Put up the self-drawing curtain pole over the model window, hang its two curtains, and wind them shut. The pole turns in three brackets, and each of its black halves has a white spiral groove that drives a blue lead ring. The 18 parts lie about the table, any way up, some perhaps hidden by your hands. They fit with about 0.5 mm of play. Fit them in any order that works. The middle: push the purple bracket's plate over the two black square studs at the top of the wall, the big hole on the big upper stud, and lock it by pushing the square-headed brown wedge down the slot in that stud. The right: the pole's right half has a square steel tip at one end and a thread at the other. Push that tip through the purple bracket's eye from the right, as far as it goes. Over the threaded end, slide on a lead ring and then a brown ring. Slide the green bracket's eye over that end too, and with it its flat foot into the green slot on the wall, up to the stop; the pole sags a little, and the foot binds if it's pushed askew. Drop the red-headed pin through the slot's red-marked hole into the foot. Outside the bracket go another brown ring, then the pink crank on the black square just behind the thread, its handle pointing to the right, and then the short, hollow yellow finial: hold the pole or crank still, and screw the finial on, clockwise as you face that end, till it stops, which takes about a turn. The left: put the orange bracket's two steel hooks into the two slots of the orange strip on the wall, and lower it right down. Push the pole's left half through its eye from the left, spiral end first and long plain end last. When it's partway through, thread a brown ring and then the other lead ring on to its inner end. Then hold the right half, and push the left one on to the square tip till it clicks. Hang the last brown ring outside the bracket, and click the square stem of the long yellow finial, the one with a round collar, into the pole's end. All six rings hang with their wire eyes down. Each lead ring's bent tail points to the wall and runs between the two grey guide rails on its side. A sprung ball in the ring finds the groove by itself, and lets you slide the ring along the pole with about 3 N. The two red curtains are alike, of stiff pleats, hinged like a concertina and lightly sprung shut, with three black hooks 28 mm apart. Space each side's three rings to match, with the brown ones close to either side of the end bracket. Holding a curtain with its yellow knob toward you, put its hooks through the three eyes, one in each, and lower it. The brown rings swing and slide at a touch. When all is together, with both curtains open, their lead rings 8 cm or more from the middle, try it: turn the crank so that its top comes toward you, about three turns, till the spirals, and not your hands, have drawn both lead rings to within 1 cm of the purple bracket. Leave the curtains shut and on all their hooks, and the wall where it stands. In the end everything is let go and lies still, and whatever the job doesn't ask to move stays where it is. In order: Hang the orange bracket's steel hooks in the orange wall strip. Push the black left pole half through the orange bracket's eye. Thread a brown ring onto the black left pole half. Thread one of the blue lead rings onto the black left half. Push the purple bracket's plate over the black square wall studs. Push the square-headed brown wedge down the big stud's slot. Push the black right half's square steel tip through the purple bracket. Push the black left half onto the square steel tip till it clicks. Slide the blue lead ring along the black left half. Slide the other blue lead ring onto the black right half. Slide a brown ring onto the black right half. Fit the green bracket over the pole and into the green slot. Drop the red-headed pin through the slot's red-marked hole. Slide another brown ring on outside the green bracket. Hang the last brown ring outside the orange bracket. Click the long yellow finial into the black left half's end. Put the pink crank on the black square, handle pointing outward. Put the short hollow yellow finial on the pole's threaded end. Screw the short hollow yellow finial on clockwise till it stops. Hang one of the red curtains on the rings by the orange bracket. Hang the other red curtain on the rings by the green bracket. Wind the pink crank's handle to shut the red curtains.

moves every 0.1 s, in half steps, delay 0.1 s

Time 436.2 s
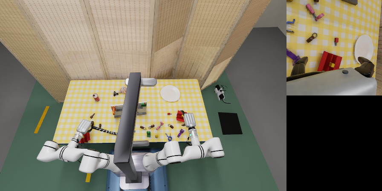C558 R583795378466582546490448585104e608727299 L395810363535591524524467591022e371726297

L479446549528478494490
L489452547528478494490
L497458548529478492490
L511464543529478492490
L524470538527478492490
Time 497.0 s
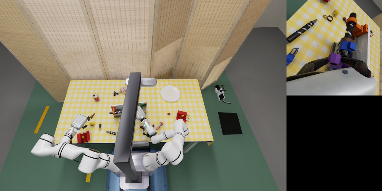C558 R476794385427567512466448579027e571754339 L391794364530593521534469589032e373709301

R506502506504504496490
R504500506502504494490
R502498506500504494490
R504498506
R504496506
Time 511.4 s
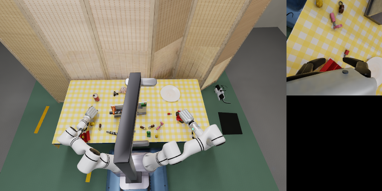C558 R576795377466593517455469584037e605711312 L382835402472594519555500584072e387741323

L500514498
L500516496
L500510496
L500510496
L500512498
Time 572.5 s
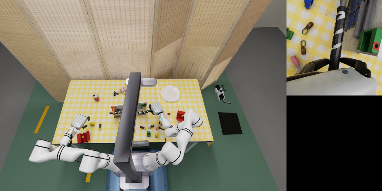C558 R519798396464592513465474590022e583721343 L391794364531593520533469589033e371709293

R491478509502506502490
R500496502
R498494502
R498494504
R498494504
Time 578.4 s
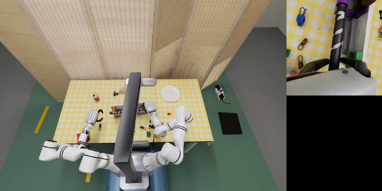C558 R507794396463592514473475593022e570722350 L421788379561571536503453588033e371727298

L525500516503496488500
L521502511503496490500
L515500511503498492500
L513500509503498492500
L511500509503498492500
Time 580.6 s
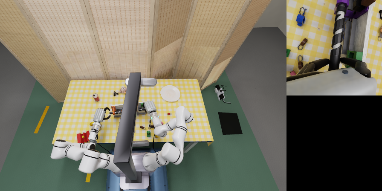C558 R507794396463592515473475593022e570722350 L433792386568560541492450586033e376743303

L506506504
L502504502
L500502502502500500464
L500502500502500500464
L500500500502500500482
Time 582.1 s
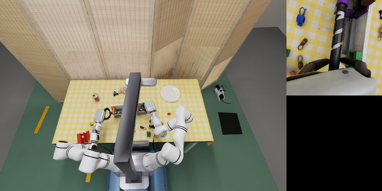C558 R507793396463592515473475593022e570722350 L434794386570556544487449585022e378747303

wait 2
R496502500
R492502499
R490502497 L502500500
R492502497498500500490 L506500500
R494502498 L508500501
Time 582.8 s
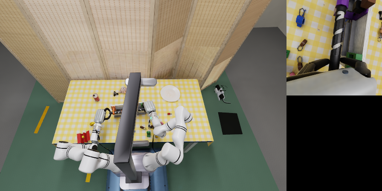C558 R505794396463592515473475593022e569723350 L434794386570555545486449585022e378748302

R496500498 L508500501
L506500500
L506500500
L506500500
L506500500
L504500500
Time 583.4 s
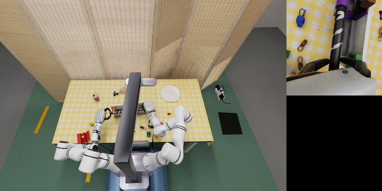C558 R505794396464592514474475593022e569723350 L435794386570555545486449585022e379748303

hold
hold
R498502500 L506500500
R498502500498502502490 L508500501
L510500501
L512500501
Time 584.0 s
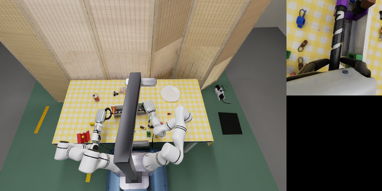C558 R505794396463592514474476593022e569723350 L436794387570555545486449585022e379749303

L512500501
L510500501
L508500501
L508500501
L506500500
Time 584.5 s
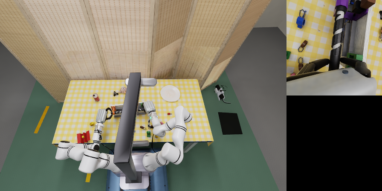C558 R505794396463592514474476594022e569723350 L437794387570556545486449585022e380749303

L506500500
L506498498
L508498499
L506500500
L506500500
L506500498
L508500499
L508500499
L506500498
L506500498
R498498500500498500520 L506500498
R498498500500498500520 L506500498
R498500500500500500515 L506500498
R510504503498502496505 L506500498
R508504501 L506500500
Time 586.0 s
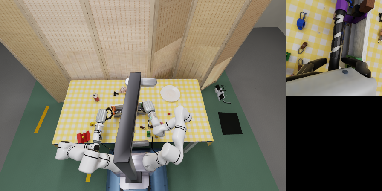C558 R504794396462592513474476593031e568723350 L437794387570555546485449585022e380750303

R506500502 L506500500
R504502500 L506500498
L506500498
L506500500
L506500498
L506500498
L506500500
L506500498
L506500498
L506500500
L506500498
L506500498
L506500500
L506500500
L506500498
R510472497502498500500 L506500498
R523444492502496500500 L506500498
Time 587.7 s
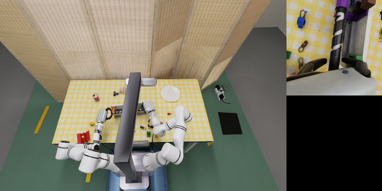C558 R505793396464592513473477593032e570721350 L437794387570555546485449585022e380750303

R520444495 L506500498
R508468497506482502494 L504500498
R500482494512468503494 L502500498500498500490
R506488494514466499500
R502486494512466499500
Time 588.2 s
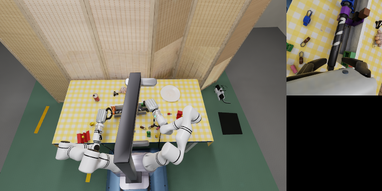C558 R508783394460591512460470587032e579711344 L437794387569556546485448584022e380750303

R502484494512464501500
R500482494514464501500
R500484494514464499500
R494482494514464499500
R494480494514464499500
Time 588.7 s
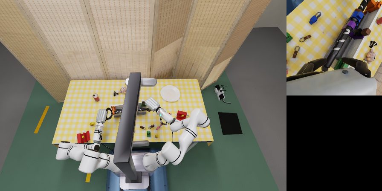C558 R507778392453588507436461566031e588707337 L437794387569556546485449584022e380750303

R489478491514464501500
R484476493514464499500
R476472492514462501500
R470470492514462499500
R464472492512462497500
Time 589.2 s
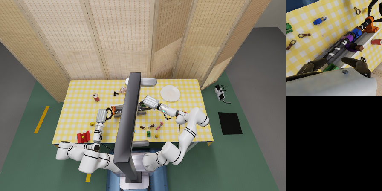C558 R503772390451587500420455539031e585705338 L437794387569556546485449584022e380750303

R452470493512462495500
R444472492513464493500
R434476494511466487500
R430484497513470483500
R454492499511482489500
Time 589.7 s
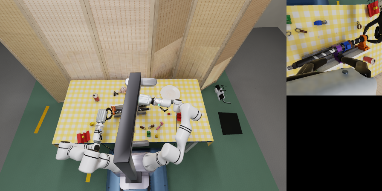C558 R490765389459591494409459508031e574702345 L437794387569556546485449584022e380750303

R454506501507486484500
R439514506510484477500
R450506501509486485500
R460524503509488483500
R457540507510488477500
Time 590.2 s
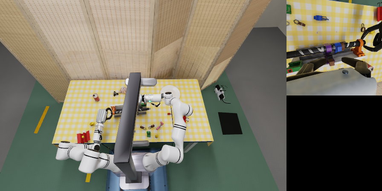C558 R477766390473596497404473493031e561699349 L437794387569556546485448584022e380750303

R458532501507490482500
R476532500505496490500
R484536501
R486534499
R488526499
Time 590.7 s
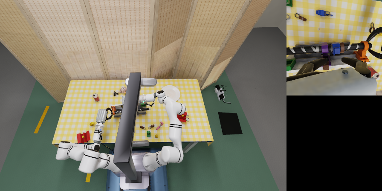C558 R470775391484599500402484487031e553701351 L437794387569556546485448584022e380750303

R490520499
R490516499
R492514499
R492514499
R492514499
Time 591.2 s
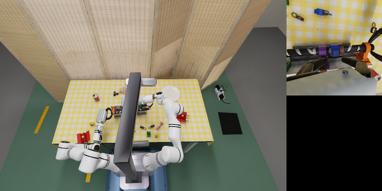C558 R469779391484599500402484487031e551705353 L437794387569556546485448584022e380750303

R492512497
R494508498
R496502498
hold
hold
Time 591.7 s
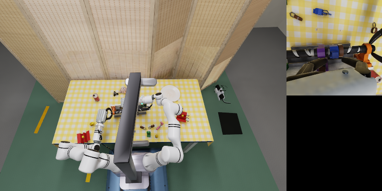C558 R468781391484599500402484487031e550707353 L437794387569556546485449584022e380750303

R496512500
R494520500
R494522498
R496512500
R498510500
R496512500
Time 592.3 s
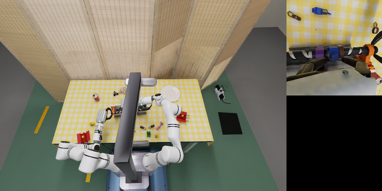C558 R467785391484599500402484487031e549710354 L437794387569556546485449584022e380750303

R496514498
R496514498
R496512498
R496508498
R498504498
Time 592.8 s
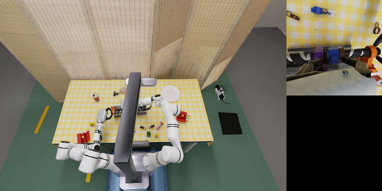C558 R466788391484599500402484487031e549712354 L437794387569555546485449584022e380750303

R498502500500498500472
R498502498498498500472
R498502496500498500488
R498502496500500500488
R500500498498500500488
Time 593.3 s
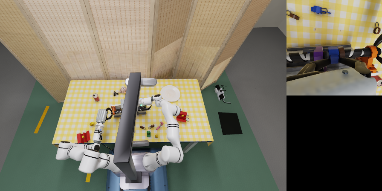C558 R466788392484599500402484487016e548713354 L437794387569555546485449584022e380750303

R500500498
hold
hold
hold
R488500497
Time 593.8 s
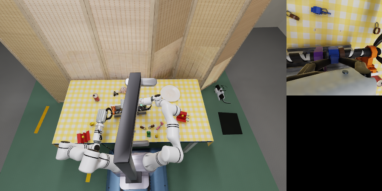C558 R466788391484599500402484487016e548713354 L437794387569555546485449584022e380750303

R476500494
R468500494
R468500494
R468500496
R470500496
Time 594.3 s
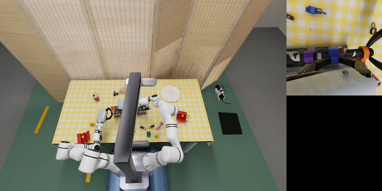C558 R460788391484599500402484487016e545713354 L437794387569556546485449584022e380750303

R470500496
R470498496
R468498496
R468498496
R470498496
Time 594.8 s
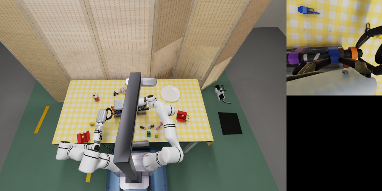C558 R453788390484599500402484487016e540714354 L437794387569556546485449584022e380750303

R472498496
R480498497
R498498500
R504498500
R508498501
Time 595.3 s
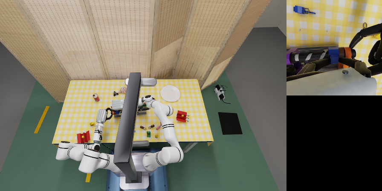C558 R449788389484599500402484487016e538714354 L437794387569555546485449584022e380750303

R514498501
R516498503
R516498503
R510498503
R506498500
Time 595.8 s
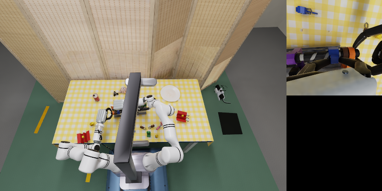C558 R452788389484599500402484487016e539714354 L437794387569555546485449584022e380750303

hold
hold
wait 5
R498500500500500502519 L502500500500502500519
R498500500500500502519 L502500500500502500519
R498500500500500500511 L502500500500502500515
